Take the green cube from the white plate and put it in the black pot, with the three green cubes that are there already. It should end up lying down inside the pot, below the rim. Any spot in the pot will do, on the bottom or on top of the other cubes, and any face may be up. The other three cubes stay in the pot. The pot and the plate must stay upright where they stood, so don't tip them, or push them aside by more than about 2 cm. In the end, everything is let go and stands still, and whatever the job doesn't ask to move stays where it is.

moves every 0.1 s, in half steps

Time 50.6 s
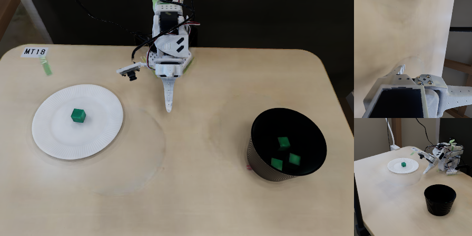C558 R503601318502566425498575566113

R484498502508506504484
R470494503513512508484
R455494503521518512472
R446492505526520511481
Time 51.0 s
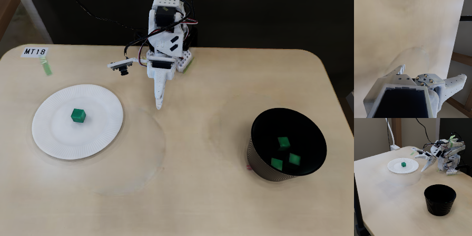C558 R497601319491575434500566575088

R440494507530522510472
R439496505533520508481
R437498509535518504473
R436498510536518501481
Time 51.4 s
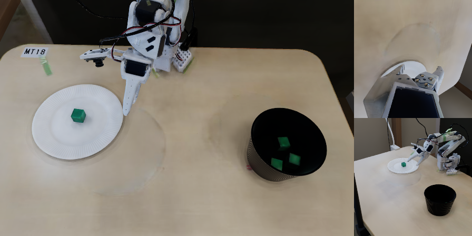C558 R484599320479587455508547588055

R433498510535516497489
R432500508537512493500
R434504509533508488500
R443506507526506488500
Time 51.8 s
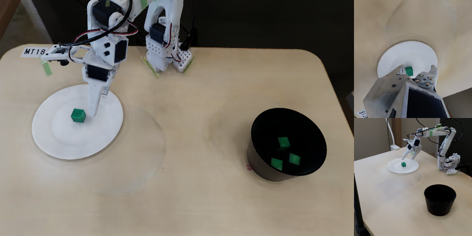C558 R471599321481595477515526595049

R455506506520504490500
R475502503511502494500
R481502504508500494500
R476504505510500493500
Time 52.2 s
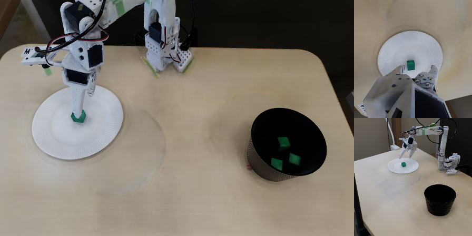C558 R464599322487598488517514597049

R475506503510500493500
R482504503508498494500
R485502503506500495500
R487502502505500496500
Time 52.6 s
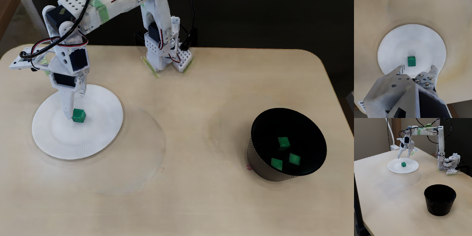C558 R461600322491599493517508598049

R485502503505500496500
R485502503506500495500
R490504503505500496500
R496502501
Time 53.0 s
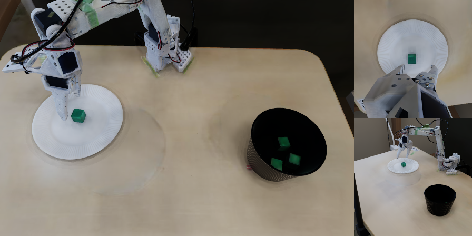C558 R458601322494600497517504598049

hold
hold
hold
hold
R500520500498500501500
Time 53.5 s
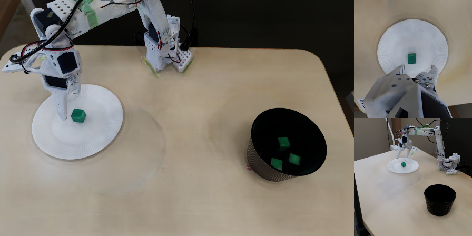C558 R458602322494600496517505598049

R502542499498500504500
R504550499500498500500
R503548500503500498500
R501536494503500498489
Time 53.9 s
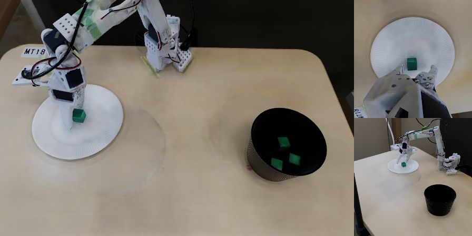C558 R458611322494600497517504598047

R502524489502498499489
R500510490498498501460
R501502492498498501461
R501498494498500501474
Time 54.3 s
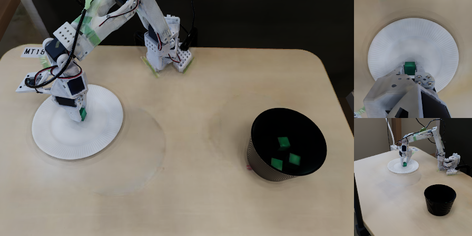C558 R458613322495600498516503599019

R502500496500500500483
R501500494498498501483
R501500494498498501483
R500476497
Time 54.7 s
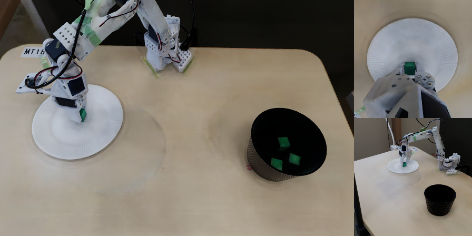C558 R458613322495600498516503599019

R500452500
R512420496498494501490
R526394491497490502490
R517432493497492502490
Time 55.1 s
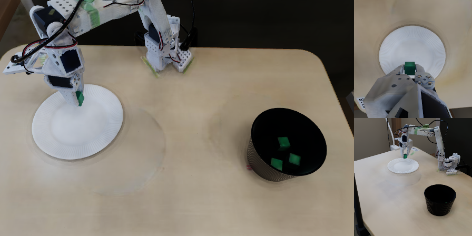C558 R461597321496600497512503599019

R502480496
hold
hold
R529492496498492501490
R557486490495484504490
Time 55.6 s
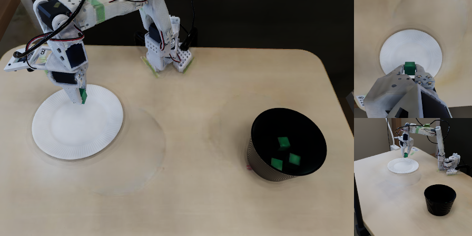C558 R465595320496600497507504600019

R568478485492476506490
R567478483491476504490
R561482485491478504490
R562482486492476503490
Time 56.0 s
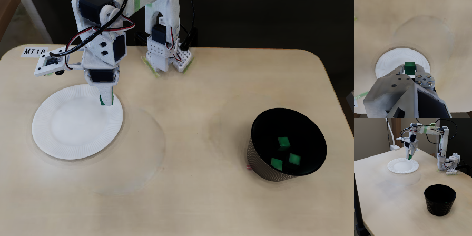C558 R479592317494599491489509599019

R567482486490472503490
R552486489491478502490
R550486490493478500490
R563486488493474500490
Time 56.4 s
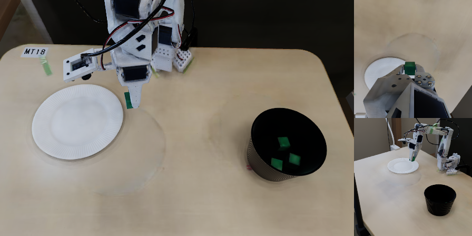C558 R491589314495599483471515595019

R548490492494478499490
R550492493494478499490
R562488489493474498490
R548490492494478499490
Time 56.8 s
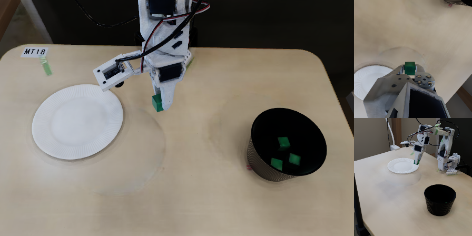C558 R502587312500598480455518588019

R548492492494480499490
R563490488493476498490
R554492490493478498490
R553494491495480496490
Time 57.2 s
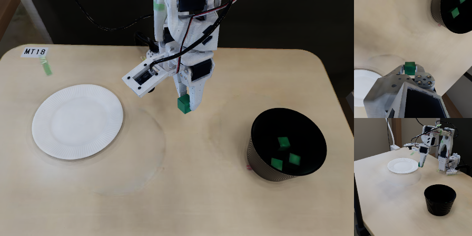C558 R513585310505597476442522578019

R565494487495478496490
R567496486495478496490
R567500486494482495490
R568502485494482495490
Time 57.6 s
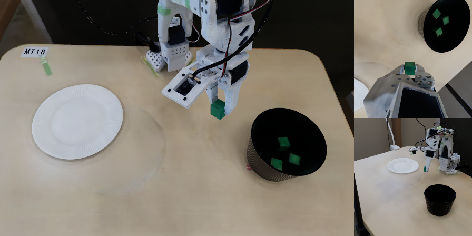C558 R527584307512596474432527568019

R571504485495482494490
R543502491496490495490
R541510492498492497490
R558514484495490494490
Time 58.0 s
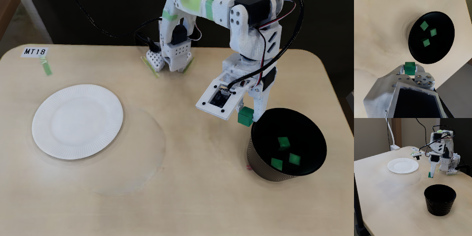C558 R538586305518594472427531561019

R569520486495488494490
R540512490498494497490
R534524489498494497490
R547536486495494494490
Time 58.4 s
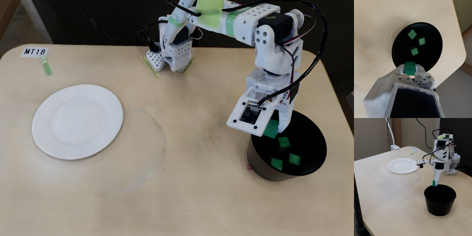C558 R548590302523593470425536555019

R550544488499494496490
R531526492
R517526493
R513530491
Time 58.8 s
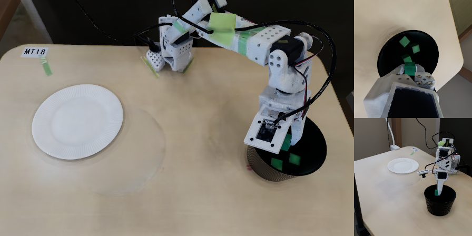C558 R554596299526592470424539553019

R511530492
R508528494501498502490
R506522495
R508516497
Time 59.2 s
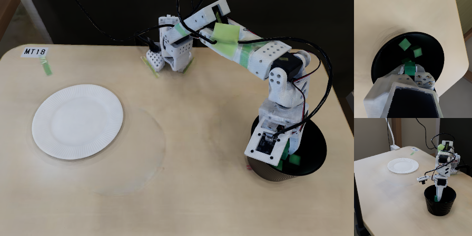C558 R555602298524593471424537554019

R508512497
R506510495
R506512495
R508512497500500500490
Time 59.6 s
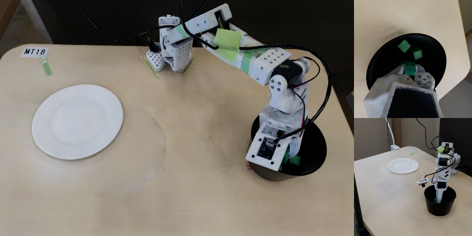C558 R556605298525593471424537553019

R505506496
hold
hold
hold
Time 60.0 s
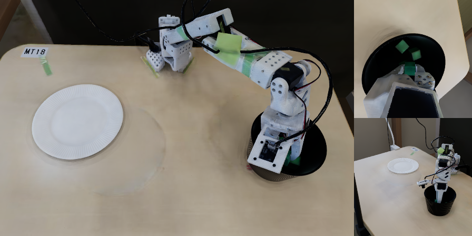C558 R557605297525592471424537553019

hold
R500500503501500502517
R500500500500500500517
R494472509500498500513
R486444518
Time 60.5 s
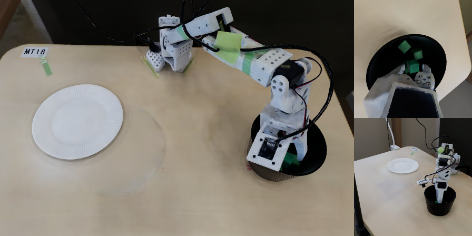C558 R556602299524593472423535553033

R486416518492500493505
R486408518487500489505
R479418523488500491517
R477430529492500493515
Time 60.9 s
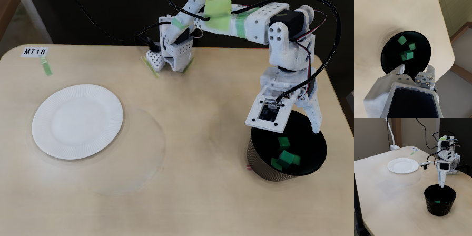C558 R552585303529590466425543551046

R484462519499500498510
R496488505
hold
hold
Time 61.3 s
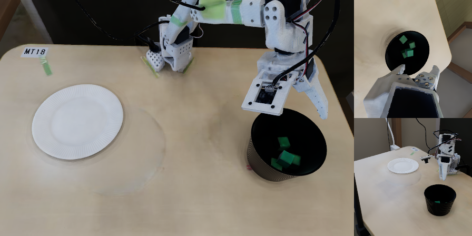C558 R551582305530589466426544550052

hold
hold
hold
hold
